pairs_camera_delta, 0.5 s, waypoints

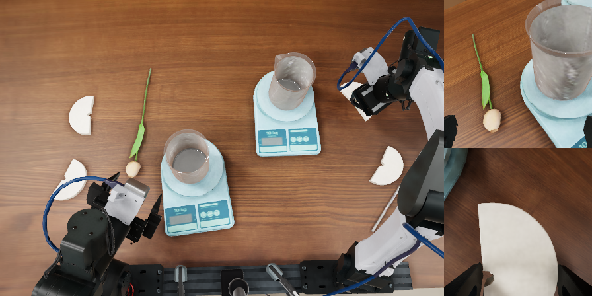R 336 -124 893, -17 1 99, 81 -57 14, 55. L -168 81 743, 28 -61 74, 89 46 5, 90. Camera 889, 1 -30 -95

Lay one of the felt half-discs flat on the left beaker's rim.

R: position x=+8 y=+1 z=+51 rotation rx=-0.4 ry=-12.1 rz=-34.3 grip=-41 | L: position x=-109 y=-6 z=+4 rotation rx=-10.0 ry=-26.1 rz=-7.2 grip=-7
